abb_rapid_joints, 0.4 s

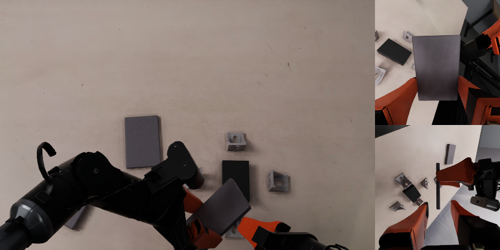R joints 53 49 -36 -3 35 -102, 156 -98 229, 49 56 -66, 21 66 72, 40. L joints -36 91 -54 -59 54 59, 186 -21 163, -15 -72 -68, -79 -33 51, 69. Camera 60 5 899, 37 0 -93, -1 -100 0
T_ROB_R: MoveAbsJ [53.3,48.5,-35.6,-3.0,35.0,-101.9], vmax, fine, tool0;
T_ROB_R: g_MoveTo 39.8;
T_ROB_L: MoveAbsJ [-36.4,91.3,-53.8,-59.4,53.8,59.3], vmax, fine, tool0;
T_ROB_L: g_MoveTo 69.5;

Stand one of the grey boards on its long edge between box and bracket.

T_ROB_R: MoveAbsJ [53.3,48.6,-35.6,-3.0,34.1,-101.9], vmax, fine, tool0;
T_ROB_R: g_MoveTo 39.3;
T_ROB_L: MoveAbsJ [-36.5,90.6,-53.7,-60.1,53.9,59.9], vmax, fine, tool0;
T_ROB_L: g_MoveTo 28.1;
